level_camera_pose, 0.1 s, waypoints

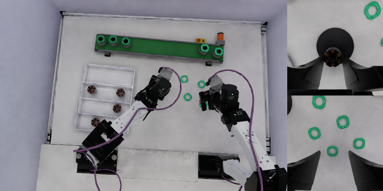R 312 989 141, -23 80 55, 93 1 37, 72. L 72 1025 197, 28 77 57, 89 0 -45, 44. Camera 1064, 0 99 15, 100 0 0
R578747285477580555593501537072 L518756299528577557589500455044

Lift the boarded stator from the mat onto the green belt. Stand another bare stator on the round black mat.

R577755279471577556589500547072 L519756300529577557589500455057
